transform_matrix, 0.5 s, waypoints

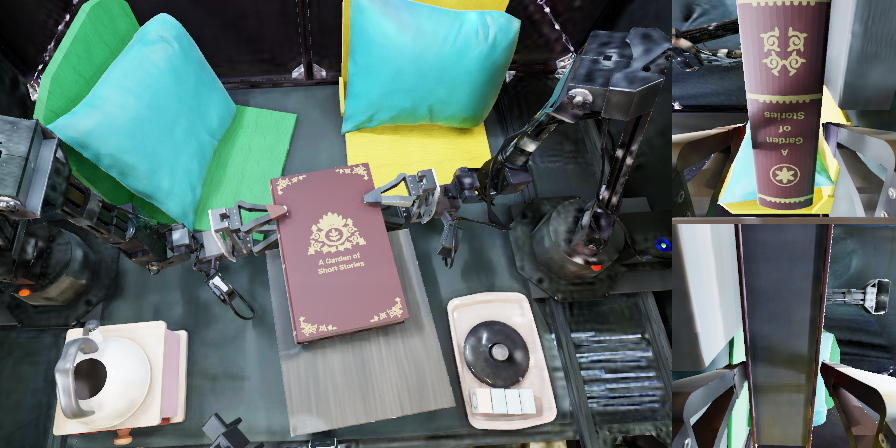R 61 -99 107, -16 99 -1, -2 0 100, 60. L 43 51 109, 18 -98 1, 1 -1 -100, 60. Camera -255 -24 793, 39 -2 -92, -5 -100 0
right matrix: -0.987 -0.016 -0.162 0.061 -0.162 0.004 0.987 -0.099 -0.016 1.000 -0.007 0.107; gripper: 0.060
left matrix: -0.984 0.015 0.180 0.043 -0.180 -0.007 -0.984 0.051 -0.013 -1.000 0.009 0.109; gripper: 0.060

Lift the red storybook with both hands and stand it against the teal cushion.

right gripper: 0.020
left matrix: -0.985 0.014 0.170 0.042 -0.170 -0.007 -0.985 0.051 -0.013 -1.000 0.009 0.110; gripper: 0.019
